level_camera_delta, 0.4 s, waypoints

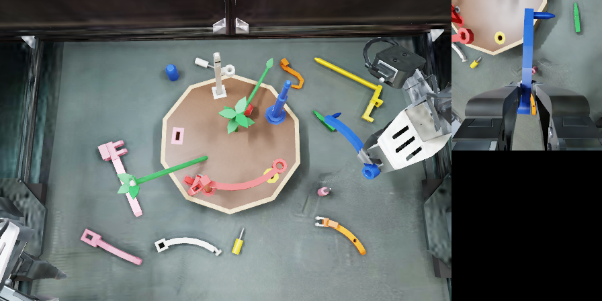R 209 527 111, -36 93 -4, 80 33 51, 9. L -243 506 -80, 46 87 -19, 36 1 93, 24. Camera 718, -1 98 22, 100 1 0

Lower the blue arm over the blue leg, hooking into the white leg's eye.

R442418556460485546491 L500500500500500500501
